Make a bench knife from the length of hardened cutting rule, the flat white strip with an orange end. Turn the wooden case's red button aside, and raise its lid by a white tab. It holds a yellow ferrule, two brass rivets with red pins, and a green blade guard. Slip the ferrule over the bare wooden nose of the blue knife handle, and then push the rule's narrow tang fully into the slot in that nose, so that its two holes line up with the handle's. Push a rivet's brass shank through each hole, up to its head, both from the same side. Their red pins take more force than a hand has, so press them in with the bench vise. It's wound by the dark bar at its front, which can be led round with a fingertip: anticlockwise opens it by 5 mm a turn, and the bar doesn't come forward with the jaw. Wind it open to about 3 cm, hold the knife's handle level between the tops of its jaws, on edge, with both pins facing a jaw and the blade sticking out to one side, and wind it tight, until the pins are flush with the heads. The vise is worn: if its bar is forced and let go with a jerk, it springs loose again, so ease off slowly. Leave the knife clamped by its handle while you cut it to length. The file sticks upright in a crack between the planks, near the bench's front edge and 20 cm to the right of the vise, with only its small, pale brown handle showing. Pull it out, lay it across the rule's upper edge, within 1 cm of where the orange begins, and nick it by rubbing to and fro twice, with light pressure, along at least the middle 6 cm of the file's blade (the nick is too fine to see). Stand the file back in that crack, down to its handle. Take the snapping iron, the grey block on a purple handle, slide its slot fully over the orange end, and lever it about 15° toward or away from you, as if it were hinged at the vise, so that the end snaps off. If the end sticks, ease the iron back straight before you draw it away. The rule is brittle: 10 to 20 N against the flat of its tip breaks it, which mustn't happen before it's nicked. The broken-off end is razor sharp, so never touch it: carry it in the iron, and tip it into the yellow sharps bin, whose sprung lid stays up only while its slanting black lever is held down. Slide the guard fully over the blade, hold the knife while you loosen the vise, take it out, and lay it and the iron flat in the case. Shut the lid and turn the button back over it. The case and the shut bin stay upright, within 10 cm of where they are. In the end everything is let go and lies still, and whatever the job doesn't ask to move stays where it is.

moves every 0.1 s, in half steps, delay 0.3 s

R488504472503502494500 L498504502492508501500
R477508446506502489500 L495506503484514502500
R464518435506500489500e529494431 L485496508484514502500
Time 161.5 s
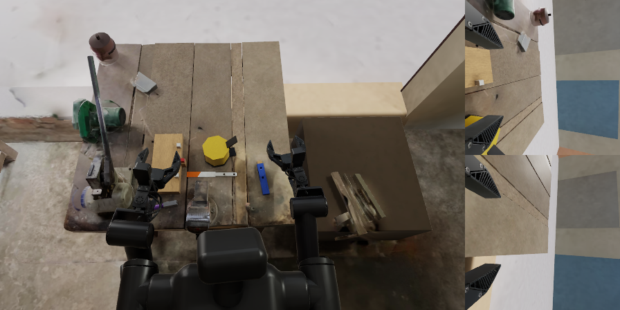C566 R552778399484527595599500516103e566773252 L436747372512529595599501487103e424774249

R467520433504502488460e543488433 L486494510484514502460
R465520429504500488460 L485496510482512502460
R463516430503498490460 L473504508479510503460e365428540
R469522431503500494465e528482441 L475510505473510502470e375420546
R471520431503500496480e534478444 L473516506471508504485e393418548
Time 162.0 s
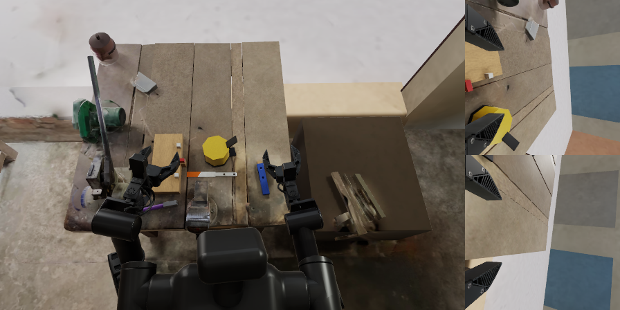C566 R547780386490523597599490513090e570772240 L438749372524541588597498474091e415769261

R469522431501498496489 L477518507471508506493e419426548
R471520431500498502500 L485526508475502507500
R475524430499498506500 L499534506475498507500
R479524431499500508500e519472448 L506540503475496505500e451442518
R479526429496498514500e523470451 L506544503479490507500e451442507
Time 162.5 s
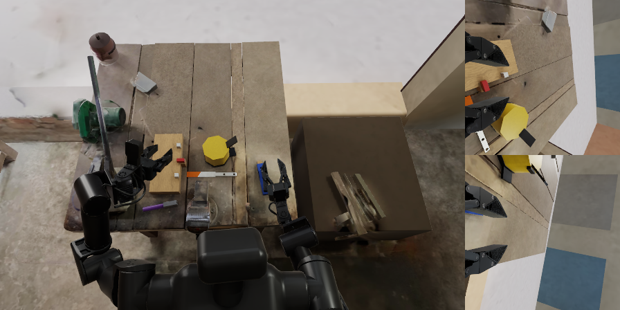C566 R540783370491520598598485512047e575767225 L435754372529560575594494467053e392754270

R477528428494496517500 L505552497478486511500
R483528431493498519500 L513554494479488509500
R490518458496498512500 L516552498483484508500
R496512485e515492496 L520550499485482508500e505494521
Re517498506 L525546495485486506500e505492521
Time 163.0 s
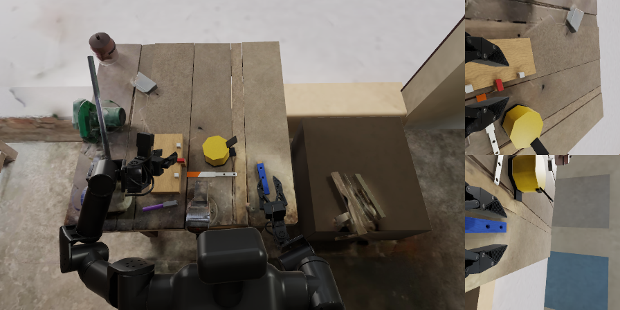C566 R535788353488520597599497513047e577761212 L438765372520575563597493477053e385744276

L508526497491492505500
L508518499494492503500
L508522499494490503500
L514524498494492501500e497486510
L510520499494494501500e488478511
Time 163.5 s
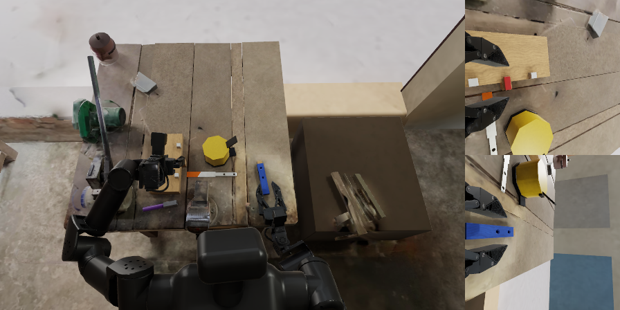C566 R534790349487521597599500514047e579759210 L441775372508583556599497490053e386742280

L500512498495496505500
L502512500497494504500
L506514499496494501500
L506516497496494501500e492482511
L506510499e486472510
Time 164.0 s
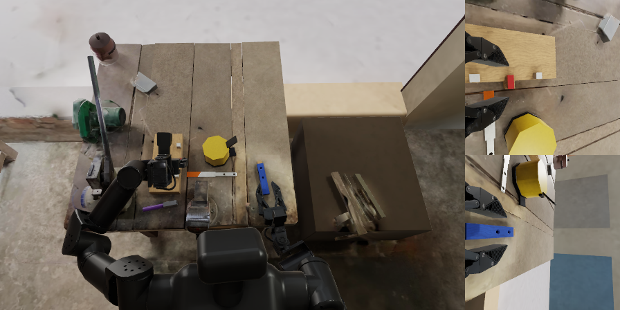C566 R534790349486521597599500514047e579759210 L443780371503585552600499497053e387741283

Re510498503
Re510498503
hold
hold
hold
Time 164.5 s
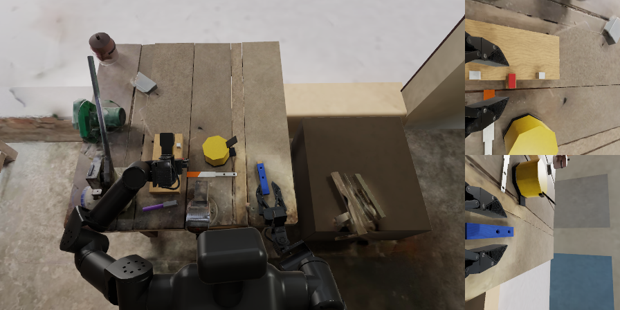C566 R534790349487521597599500514047e579759210 L444782371500586550600500500053e386739284

L501516508
L500530516
L497524510
L499522506e499490508
L499524510e499488508
L492520513
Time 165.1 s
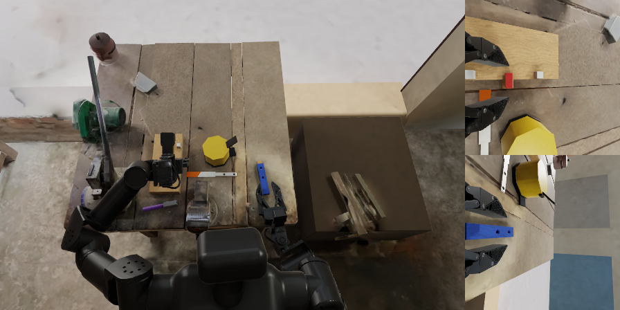C566 R534790349486521597599500514047e580759210 L444785373500586551600500500053e386739284

L495512509
L499512508
L499514508
L499514508
L499514508e501494508
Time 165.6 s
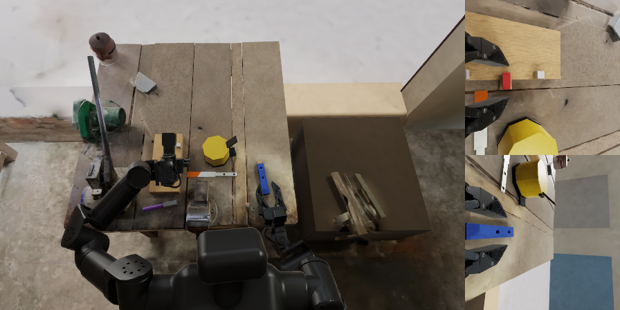C566 R534790349486521597599500514047e580759210 L444790375500586550600500500053e386738285

L499514506e499492508
L493506505
L494502503
L496500501500498502494
L496502501500498502494
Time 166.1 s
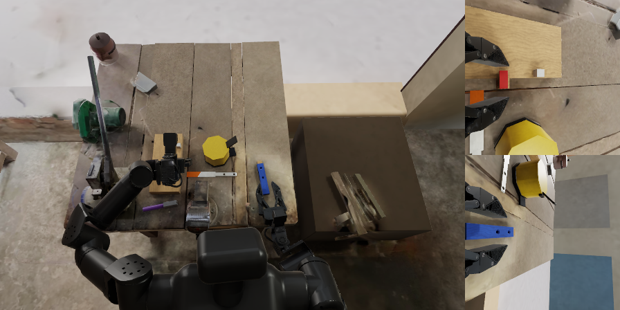C566 R534790349486521597599500514047e580759210 L444793376501587550600499500053e387738286

L498502502498500500488
L498502502498500500488
L500500502500500500488
L500502500500500500488
L500502500500500500488
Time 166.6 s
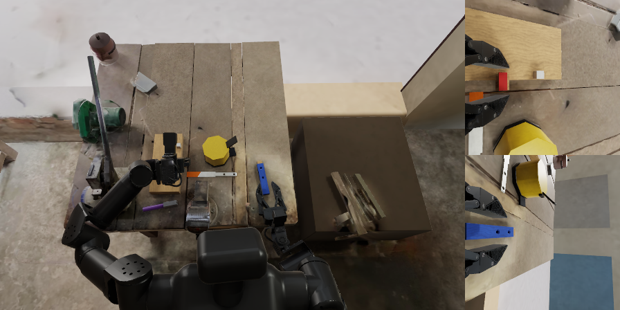C566 R534790349486521597599500514047e580759210 L444793377500587550600500500044e387738286

L500502500500500500488
L500502500500500500488
L500502500500500500494
L500502500500500500494
L500502500500500500494
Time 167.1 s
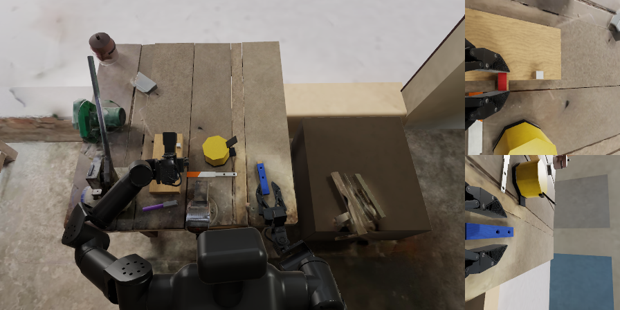C566 R534790349486521597599500514047e580759210 L444793377500587550600500500032e387737286

L500502500500500500504
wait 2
L500502500500516500500
L500502502500532500500
L499500504498538500500
L499500504500538500500
L500500502500536500500
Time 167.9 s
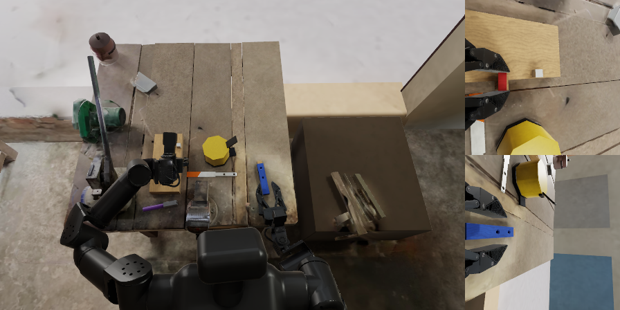C566 R534790349486521597599500514047e580759210 L444793377504586550600500492032e386736286

L500500502500536500500
L500500502498538502500
L500500502498538502500
L502500502500538500500
L500500502500538500500
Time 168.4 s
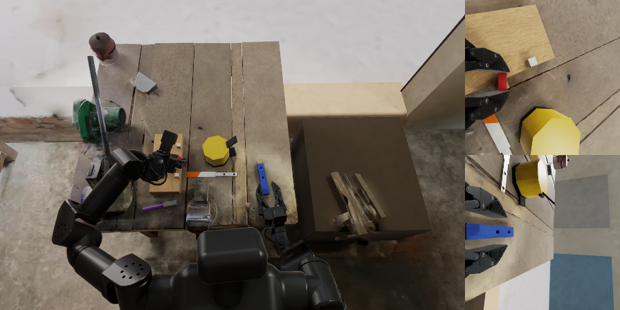C566 R534790349486521597599500514047e580759210 L444793378522586546590500457032e383730288

L500500502500538502500
L502500502500536502500
L502500502500536500500
L502500502500538500500
L502500502500538500500
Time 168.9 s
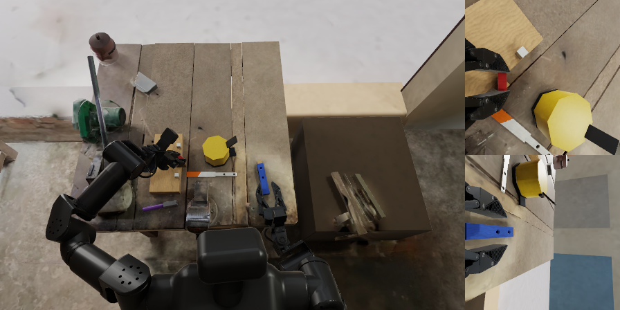C566 R534790349486521597599500514047e580759210 L445793378536587534569500428032e381723290

L502500502500538500500
L502502502500538502500
L502502502500536502500
L502500502500536500500
L502500502500538500500
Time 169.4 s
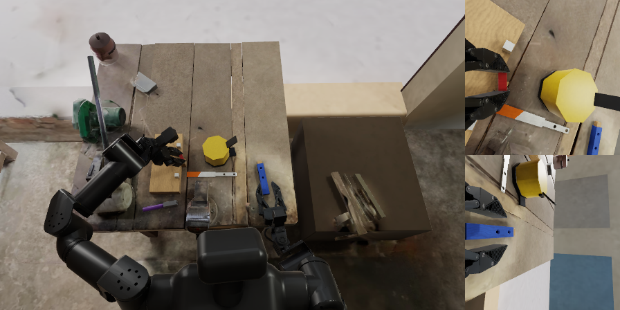C566 R534790349486521597599500514047e580759210 L445793379546587520539500408032e382719292

L502502502500538500500e525512524
L502502502500536500500e529514526
L501502504500520500500
L501500504
L501500504
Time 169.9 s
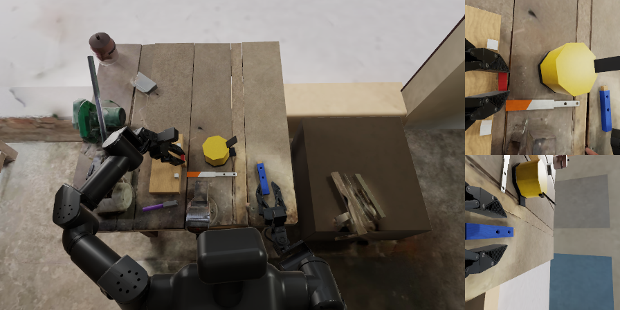C566 R534790349486521597599500514047e580759210 L446793378550587502504500400032e386719297

L499502504
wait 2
L499500504
L499500504
L499502504500498500514
L501502504500498500511
L499500504500498500508
hold
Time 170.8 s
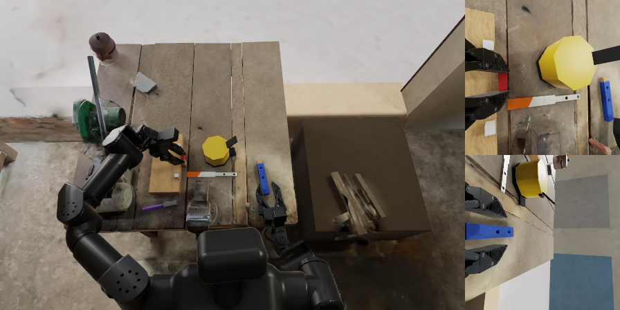C566 R534790349486521597599500514047e580759210 L446793378550587499498500400033e388720299

hold
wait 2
L499468496501500506500
L498438488500500514500
L499448480503502525494
L498478471504502531494
